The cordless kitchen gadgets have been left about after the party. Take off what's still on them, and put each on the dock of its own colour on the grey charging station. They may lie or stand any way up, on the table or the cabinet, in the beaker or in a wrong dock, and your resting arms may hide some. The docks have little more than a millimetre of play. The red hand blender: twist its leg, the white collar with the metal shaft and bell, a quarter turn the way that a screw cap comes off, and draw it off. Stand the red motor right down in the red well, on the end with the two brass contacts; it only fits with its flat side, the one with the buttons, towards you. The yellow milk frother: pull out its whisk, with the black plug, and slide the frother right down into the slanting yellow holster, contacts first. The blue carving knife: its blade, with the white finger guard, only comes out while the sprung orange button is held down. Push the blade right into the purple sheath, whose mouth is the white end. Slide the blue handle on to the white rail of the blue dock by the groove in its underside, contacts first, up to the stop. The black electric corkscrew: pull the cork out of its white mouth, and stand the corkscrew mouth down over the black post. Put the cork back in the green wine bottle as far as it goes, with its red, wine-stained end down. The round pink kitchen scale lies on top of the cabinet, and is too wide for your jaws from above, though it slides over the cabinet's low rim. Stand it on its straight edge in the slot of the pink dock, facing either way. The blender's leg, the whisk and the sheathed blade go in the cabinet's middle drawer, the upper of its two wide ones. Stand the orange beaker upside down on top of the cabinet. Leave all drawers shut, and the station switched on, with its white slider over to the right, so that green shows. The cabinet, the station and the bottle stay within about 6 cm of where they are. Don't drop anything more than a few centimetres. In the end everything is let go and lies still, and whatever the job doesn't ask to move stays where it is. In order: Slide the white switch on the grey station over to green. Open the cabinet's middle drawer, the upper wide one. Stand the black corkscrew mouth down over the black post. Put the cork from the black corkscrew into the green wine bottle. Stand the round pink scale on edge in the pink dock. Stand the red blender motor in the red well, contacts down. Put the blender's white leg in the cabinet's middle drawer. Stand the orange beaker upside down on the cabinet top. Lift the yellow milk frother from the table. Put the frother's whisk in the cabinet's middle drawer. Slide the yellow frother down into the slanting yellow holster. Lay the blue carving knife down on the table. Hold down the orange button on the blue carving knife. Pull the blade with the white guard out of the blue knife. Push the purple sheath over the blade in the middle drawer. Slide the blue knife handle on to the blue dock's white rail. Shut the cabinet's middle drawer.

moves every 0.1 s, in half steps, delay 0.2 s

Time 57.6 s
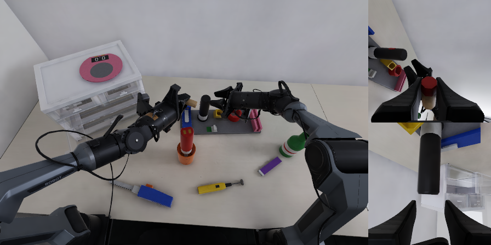C557 R531630361423548543453505412039 L505605338555527579515404522019

R472438440524490485500 L493486483501492486490
R476438440525492484500 L497488490502496492490
R476436440525492484500 L500490496
R484454459521494488500 L500492496
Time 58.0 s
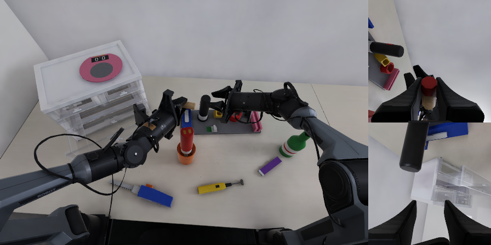C557 R526620350424549543460518410039 L503604336553522582504403524019

R484454459519494489500 L500494496
R482452451521494488500 L500494496
R479442441525494486500 L501494497
R484454459518496490500 L502494499
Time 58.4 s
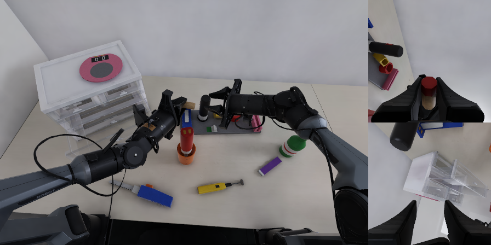C557 R523613342425549544467530411039 L503604335553522582503403523019

R487458464517496493500 L502496499
R488464466517496493500
R487462464518498492500
R487464468517498493500
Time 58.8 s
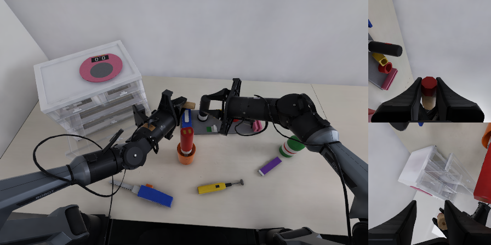C557 R520606335425548546472540413039 L503603335553521582503403523019

R489468476513498495500
R494476485510500497500
R493480488508500498500
R494480489509502500500
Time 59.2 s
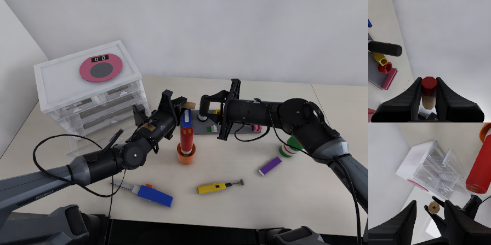C557 R518602330425548547476546415039 L503603335553521582503403523019

R491480489509500500500
R491480489511500499500
R491480489511500499500
R493480492508502498500
